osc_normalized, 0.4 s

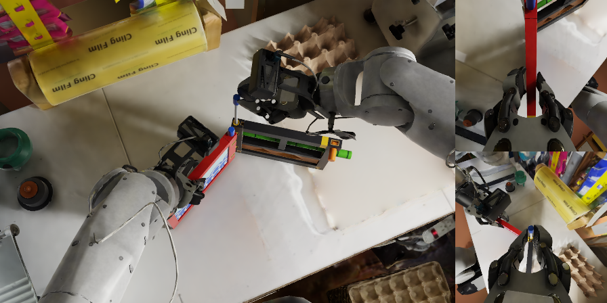R 508 -155 278, 46 75 -48, 86 -52 1, 11. L 444 -32 151, 25 -45 -86, -88 -47 -1, 19. Camera 200 2 1063, 28 -12 -95, -39 -92 0

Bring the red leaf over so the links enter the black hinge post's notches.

[-0.002, 0.004, -0.180, 0.000, 0.000, 0.000, 1.00, 0.000, 0.000, 0.000, 0.000, 0.000, 0.000, 0.92]
